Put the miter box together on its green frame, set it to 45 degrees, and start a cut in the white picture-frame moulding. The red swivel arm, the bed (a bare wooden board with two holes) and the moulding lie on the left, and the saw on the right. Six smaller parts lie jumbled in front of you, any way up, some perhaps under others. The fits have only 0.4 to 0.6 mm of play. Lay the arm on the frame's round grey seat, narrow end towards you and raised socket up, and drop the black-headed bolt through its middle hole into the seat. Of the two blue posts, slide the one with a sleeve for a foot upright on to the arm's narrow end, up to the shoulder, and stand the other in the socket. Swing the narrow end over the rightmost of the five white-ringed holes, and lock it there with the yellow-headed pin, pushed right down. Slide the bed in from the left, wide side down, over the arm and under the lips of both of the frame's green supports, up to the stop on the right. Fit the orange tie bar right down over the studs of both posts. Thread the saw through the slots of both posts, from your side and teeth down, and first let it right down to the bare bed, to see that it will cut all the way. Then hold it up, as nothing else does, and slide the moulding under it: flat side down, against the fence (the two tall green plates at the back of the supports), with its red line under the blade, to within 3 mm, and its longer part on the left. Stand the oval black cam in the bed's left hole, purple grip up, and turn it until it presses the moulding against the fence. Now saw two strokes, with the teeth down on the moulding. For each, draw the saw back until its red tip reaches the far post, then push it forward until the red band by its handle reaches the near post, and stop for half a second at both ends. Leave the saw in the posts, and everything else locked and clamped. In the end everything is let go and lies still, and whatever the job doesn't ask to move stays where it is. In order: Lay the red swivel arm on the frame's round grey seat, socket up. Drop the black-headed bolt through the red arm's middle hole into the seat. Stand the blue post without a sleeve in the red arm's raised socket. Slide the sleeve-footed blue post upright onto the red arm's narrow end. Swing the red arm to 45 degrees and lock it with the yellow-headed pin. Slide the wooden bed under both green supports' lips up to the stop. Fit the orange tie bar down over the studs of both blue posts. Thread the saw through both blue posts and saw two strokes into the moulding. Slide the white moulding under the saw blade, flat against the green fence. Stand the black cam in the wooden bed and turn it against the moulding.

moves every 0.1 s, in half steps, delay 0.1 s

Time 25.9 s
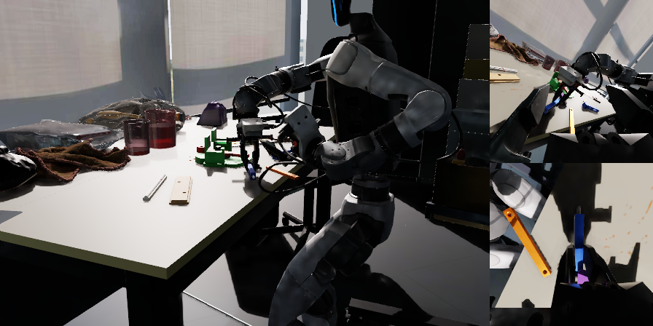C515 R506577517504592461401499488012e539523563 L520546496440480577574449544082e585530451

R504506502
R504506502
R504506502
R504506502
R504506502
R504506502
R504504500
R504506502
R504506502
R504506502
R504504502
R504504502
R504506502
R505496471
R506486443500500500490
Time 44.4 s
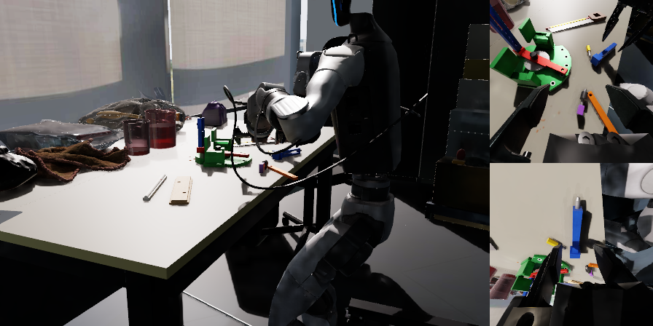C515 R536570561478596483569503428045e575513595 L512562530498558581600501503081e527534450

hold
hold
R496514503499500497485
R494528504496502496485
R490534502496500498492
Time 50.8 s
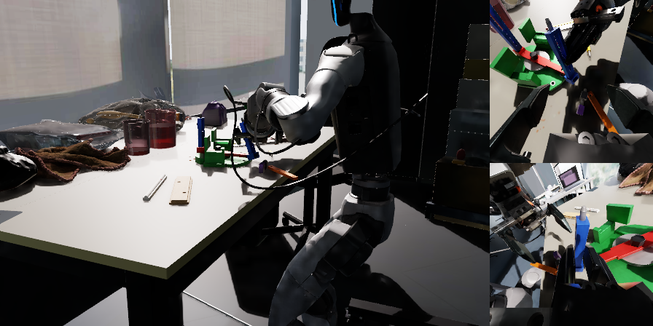C515 R504563541447523418427536558012e573538586 L512562530498558581600501503081e527534450

R497488501501498507490
R497488501502498505490
R497488501
R497490501
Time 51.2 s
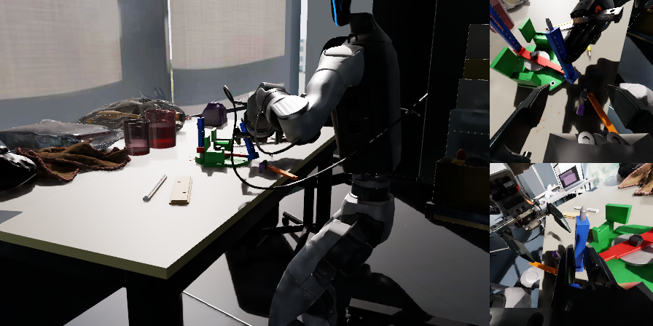C515 R504562541447523418426535557012e573538586 L512562530498558581600501503081e527534450

R498494499
R499496502
hold
hold
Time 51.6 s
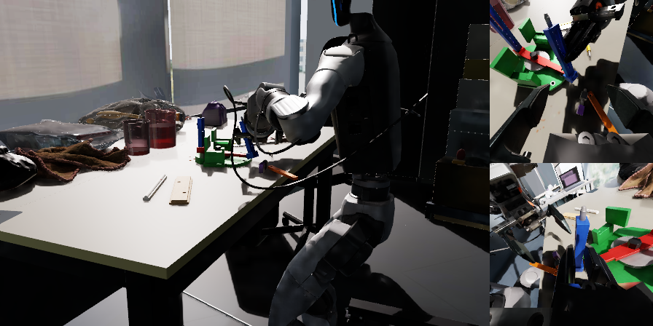C515 R504561541448522418425534557012e572537587 L512562530498558581600501503081e527534450

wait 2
R497500501
R496500503
R494502504
R493504505
R496504504
R501506503
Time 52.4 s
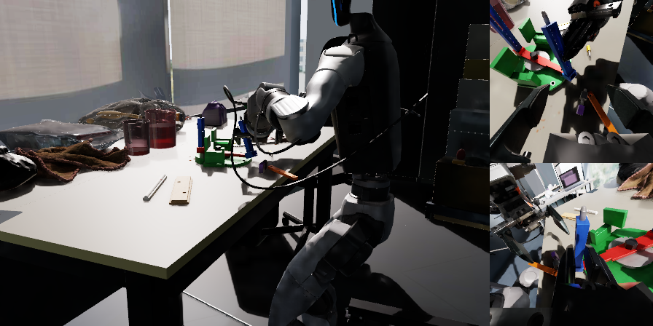C515 R503562542448523418425534557012e572537587 L512562530498558581600501503081e527534450

R503504504
R503506504
R503506504502500501490
R500506504504498502490
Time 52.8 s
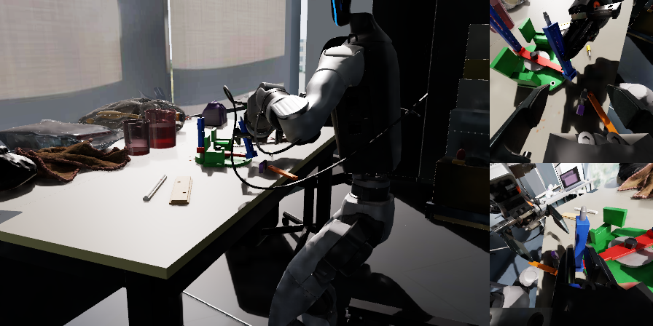C515 R503562543448523418425533557012e572537586 L512562530498558581600501503081e527534450

R499506502505496507490
R500504500508492511490
R502502496512488517490
R502502496514486521490
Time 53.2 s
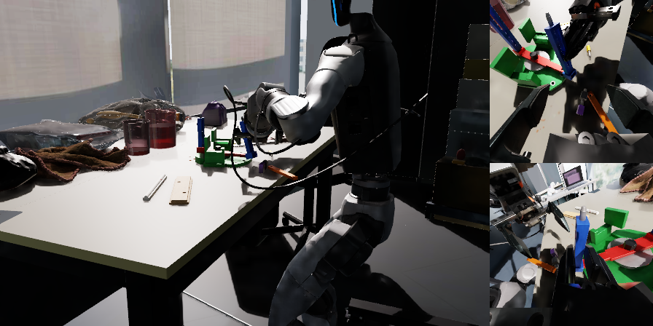C515 R504562542451523416420527554012e572537586 L512562530498558581600501503081e527534450

R502502496515486523490
R501502498514486525490
R501502498512486524490
R499502497511488523490
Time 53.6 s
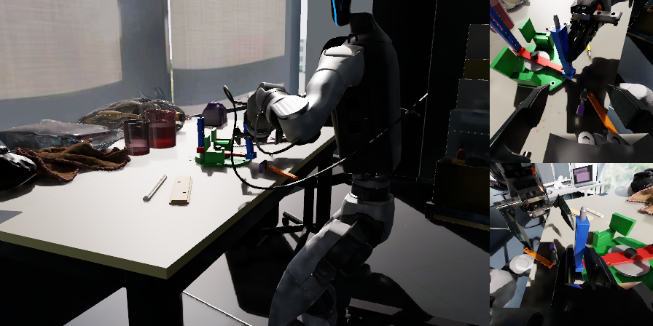C515 R505562542456524413412511547012e571537586 L512562530498558581600501503081e527534450

R498502499509490518490
R496500500506492514490
R497500501503496508490
hold
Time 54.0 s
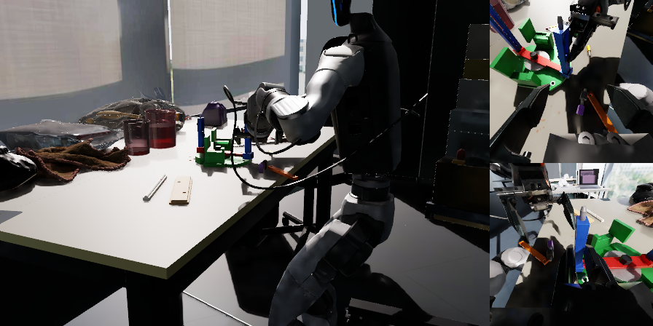C515 R504562542458524412410500543012e570538585 L512562530498558581600501503081e527534450

hold
hold
hold
hold
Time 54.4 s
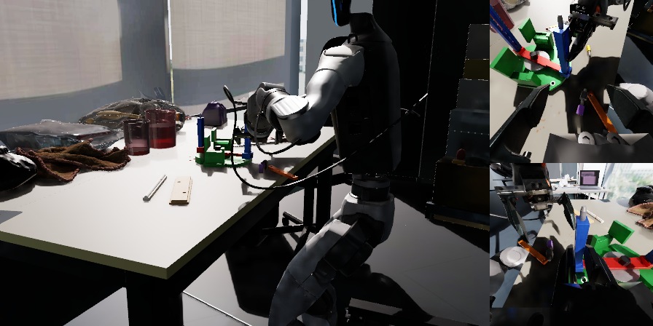C515 R504562542458523412410500543012e569538585 L512562530498558581600501503081e527534450

hold
hold
R499502497500500500514
R499502497500500500510
R500502500501500498507
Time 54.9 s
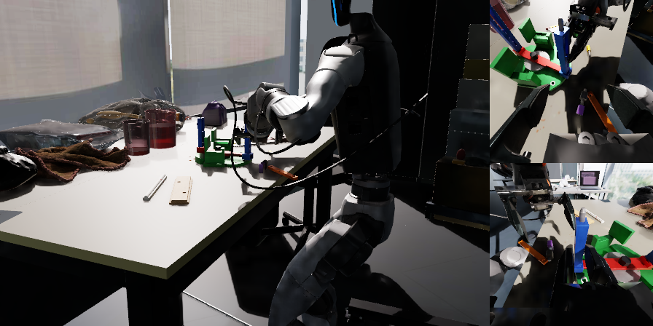C515 R504562541458523412410499543022e569538585 L512562530498558581600501503081e527534450

hold
hold
hold
R500512504521506495500
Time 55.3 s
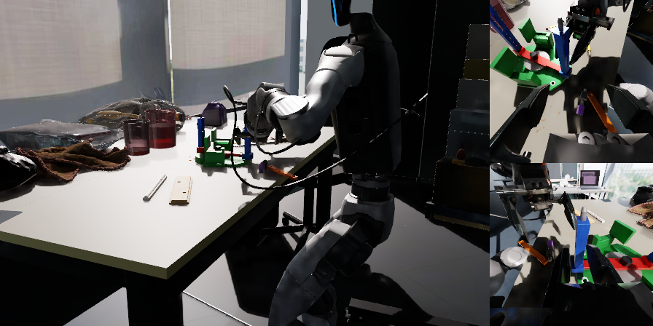C515 R504562542458525413410500543022e569536586 L512562530498558581600501503081e527534450

R499524506544512488500
R502532505555514485500
R501536503555514483500
R496534507546512485500
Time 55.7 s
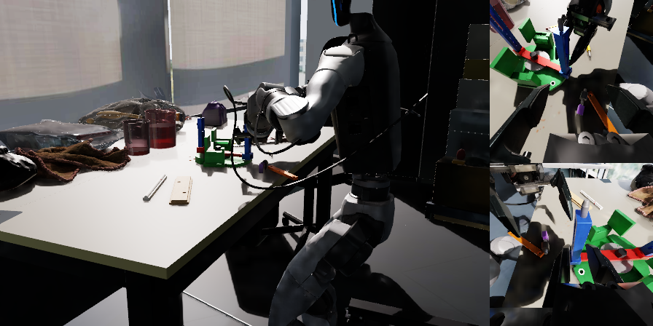C515 R504565543455549425413494549022e569532588 L512562530498558581600501503081e527534450

R491530513539512488500
R482522518527510491500
R476514517518506496500
R470508519508504497500
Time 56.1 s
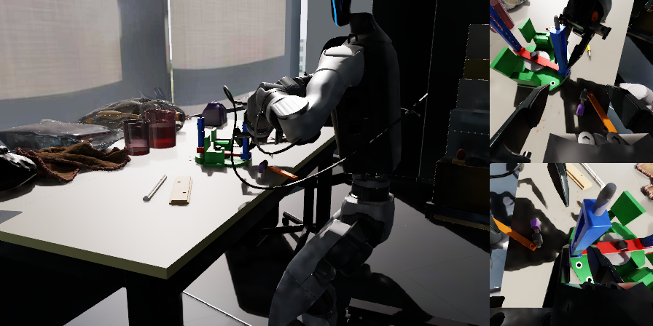C515 R501569544455564438415490551022e564529588 L512562530498558581600501503081e527534450

R469506522
R469502518
R470500516
R475498514
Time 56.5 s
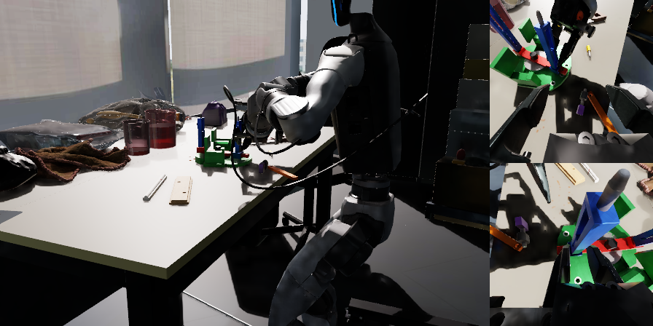C515 R496570547455565439415490552022e561529587 L512562530498558581600501503081e527534450

R478498513
R485498508
R491498504
R493498505
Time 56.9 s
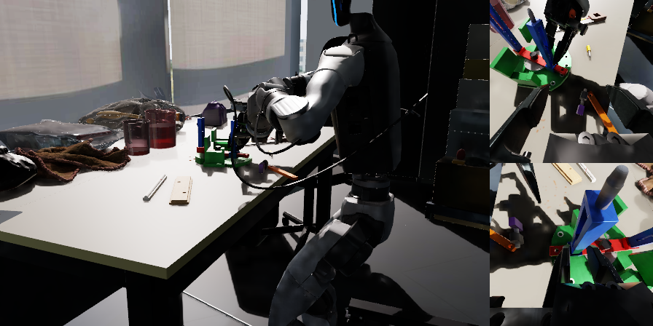C515 R495570547456565438415491551022e559529586 L512562530498558581600501503081e527534450

R493498505
R493498505
R493498505
R493498505
R495498506
R495498506
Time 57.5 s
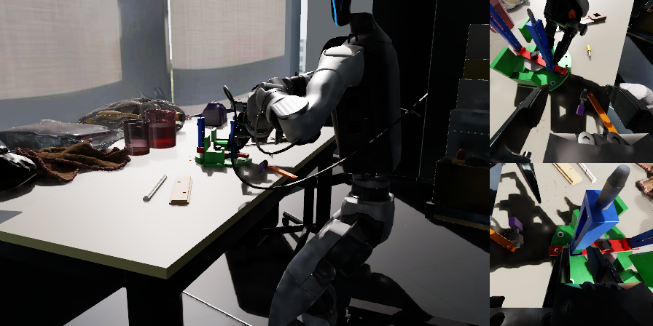C515 R495570547456565438414491551022e559529586 L512562530498558581600501503081e527534450

R496496504
R496498504
R496498504
R495498506
R496498504
R496498503
R496498503
R496498503
R496498503
R496498503
R496498503
R496498503
R496498503
R496498503
R499498502501504503510
R503498499501508503510
R510498498500506500508
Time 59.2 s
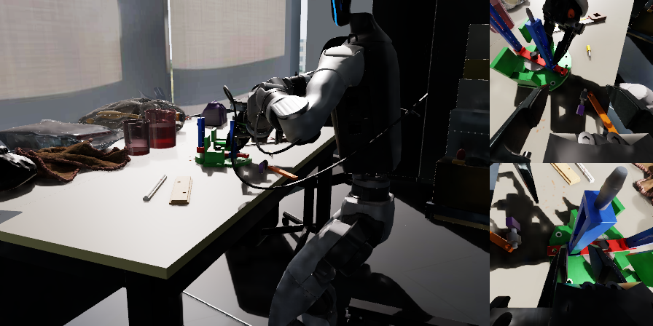C515 R494569548453565441416488553032e560529586 L512562530498558581600501503081e527534450

R516498495
R533482510492502498500 L499498502
R548466524487504500500
R563460530474510503500 L519510543504498500484
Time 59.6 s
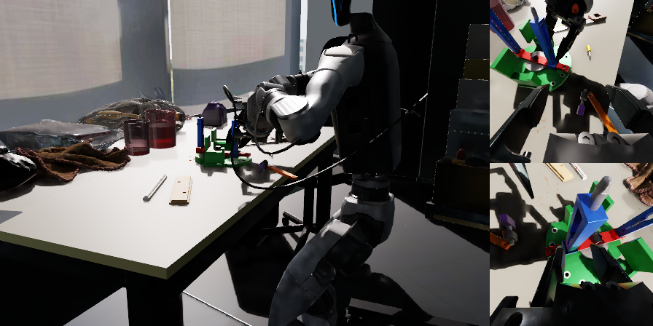C515 R497567555447565446421485559036e566528589 L511562530497558581600501502081e526536453

R572460518463514506500 L537522583509494500484
R576460518453520510510 L552532606509496500464
R573454519447524516510 L552544602504494500472
R572454522445528520514 L542552595502494501483
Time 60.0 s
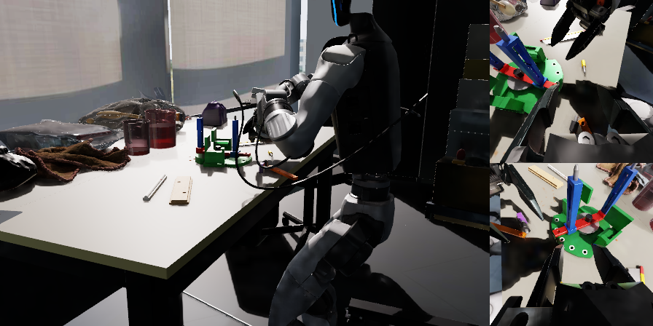C515 R512562565432548445436498576047e586524593 L520565550495551586600499506039e526547466

R568448525446530522509 L537556590501494503500
R564446528445532524509 L521538555
R564446532445532524505 L512518524
R564448537447534525500 L504504504
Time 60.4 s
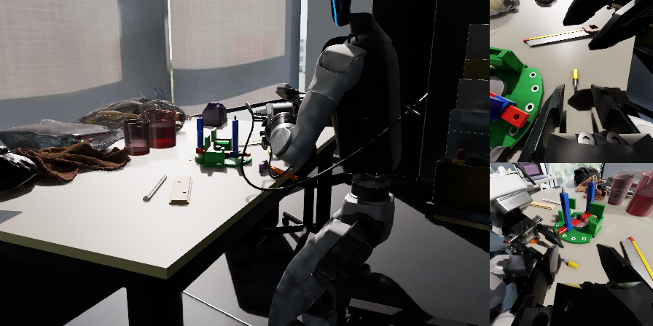C515 R524557574415525453455515588058e602521590 L523572559492551586600500509037e527552475

R566450542448534523500e563486473 L506496505
R543464526464522518500e541496480 L506496505
R517474511481508511500 L506496505
R505488494491498504500 L505496503
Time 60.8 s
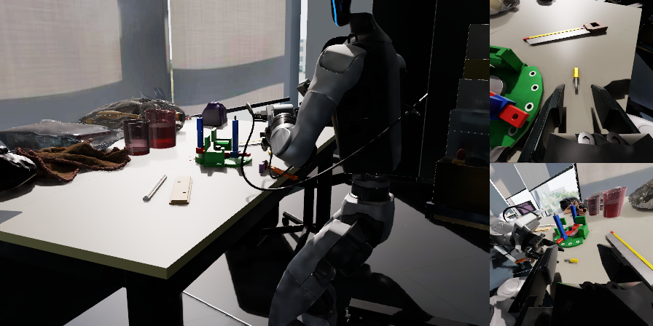C515 R530552580408510463466524591058e609519588 L523572559492551585600501509037e527552475

R510502489492496498500 L504496502
R513504488492496498500 L501496503
R513504488492496498500 L501496503
R510504489494496499500 L502496501
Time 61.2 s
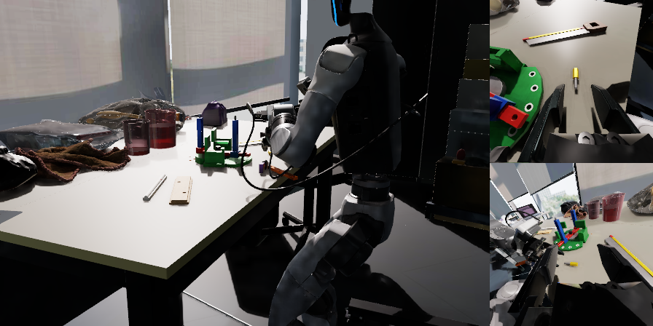C515 R531551579408509462465526590058e609519588 L523572559492551586600501509037e527552475

R506504492
R504504496
hold
hold
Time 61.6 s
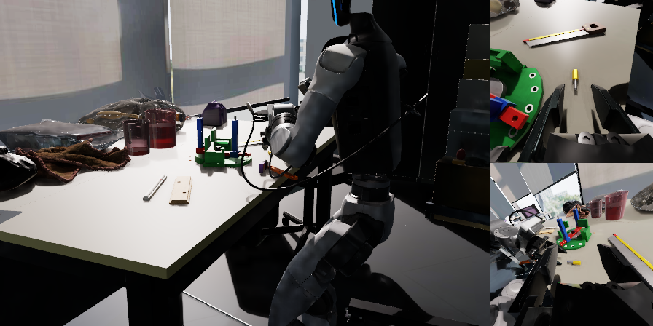C515 R531552578409509460464527589058e609519588 L523572559492551586600501508037e527552475

hold
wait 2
L496514507500500500487
L493526514501502498487
L493534519500500500494
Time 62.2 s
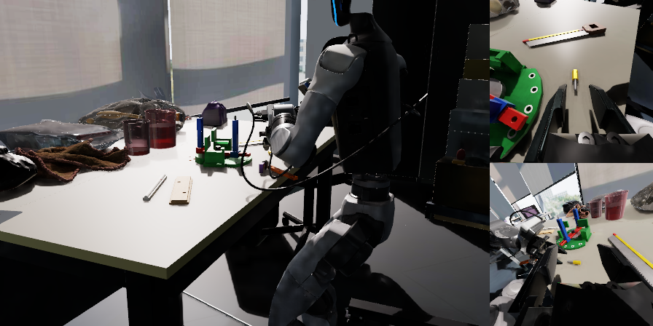C515 R531552578409509460464527589058e609519588 L523573560493550586600500508025e527553476

L496532518
L498522513
L496514507
L498506504500502500476
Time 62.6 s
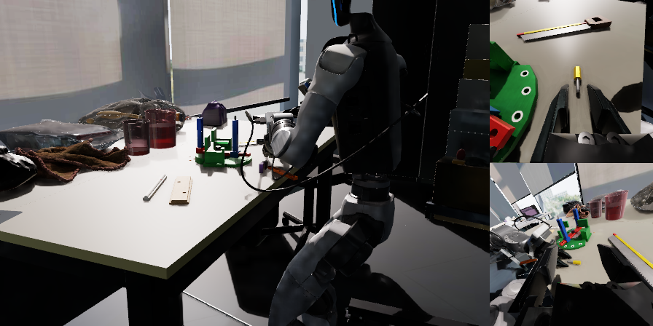C515 R531552578409509460464527589058e609519588 L522577562492551586600501509025e528553477

L499504502502502501476
L499502502500500500489
hold
L498504499
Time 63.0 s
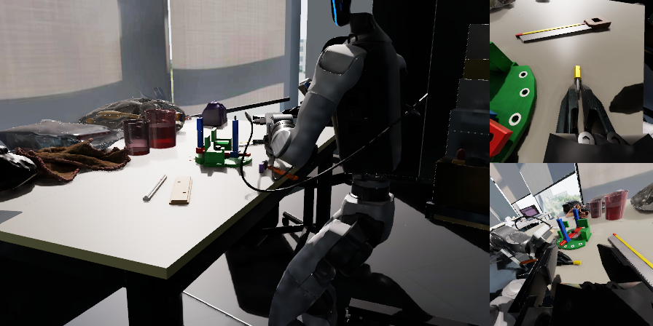C515 R531552578409509460464527589058e609519588 L522578562493550586600500508005e528553477

hold
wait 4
R499490479480508499496 L497474487507502504496
R499480462462516499500 L495448475513504504496
R497470447450520502482 L494422463529508510496
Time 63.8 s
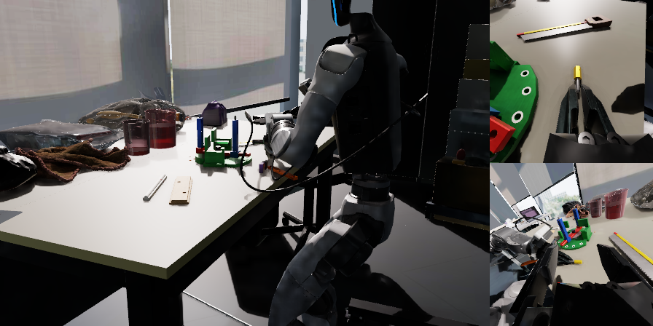C515 R532551574406505465470540587051e611520586 L521574559492547588600503508005e528552472

R495466444449520504484 L496414460541510512496
R495468444449520504483 L497412461552512517496
R496468442448518501490 L497406465558514522496
R487472446453516499495 L503406477562516524496
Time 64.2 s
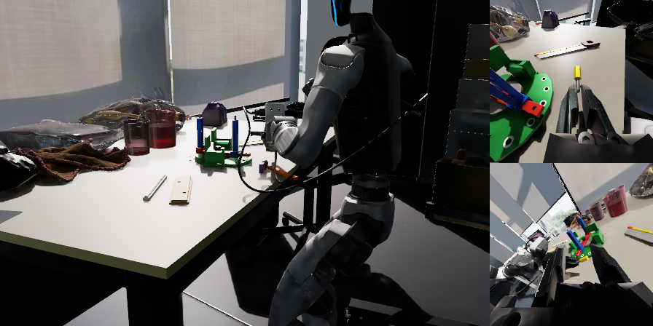C515 R531547566403495477479562576030e613524583 L521563552495525597600507503005e531550463

R479474447460514500500 L503412486561516526496
R486484462476506499500 L510418503561514526496
R496492473491498500500 L517422515559514525496
R501498485 L514452512537508516496
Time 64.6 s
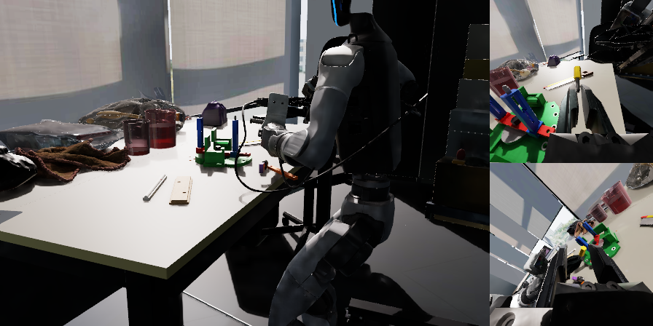C515 R528544561401491485484574565030e614530580 L522548553502486599598521501005e534551462

R501498489 L509480500515504510496
R503498490 L506496496
R503498490 L506498496
R502496492 L505500498
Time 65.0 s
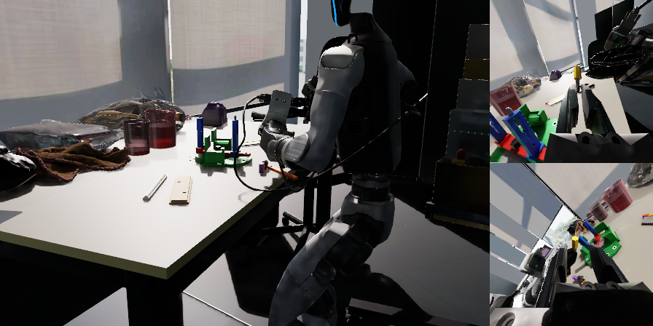C515 R528544560402491484483574565030e614530580 L522546554503482598597524501005e535552464

R501498494 L505500498
L504500497
hold
hold
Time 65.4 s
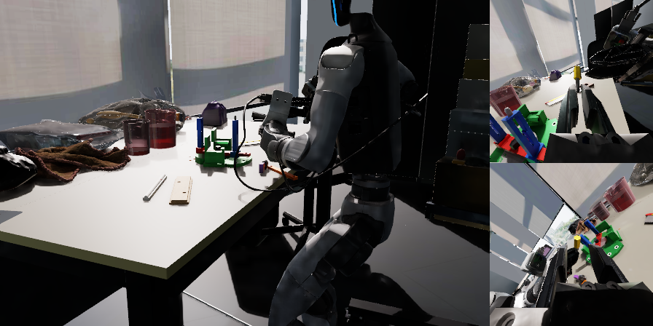C515 R528544559402491484482574565030e614531580 L523546553504482598597524500005e535552464

hold
hold
R486500497
R470498492
R464500491
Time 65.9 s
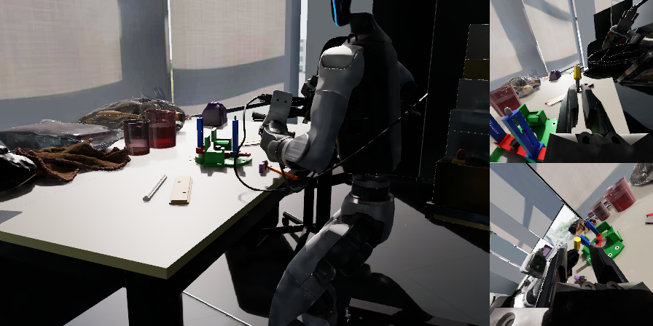C515 R526543559402490484482574564030e613532580 L523546553504482598597524500005e535552464

R465506494
R479508496502500496470
R491506500502500496470
R499504502501500498485
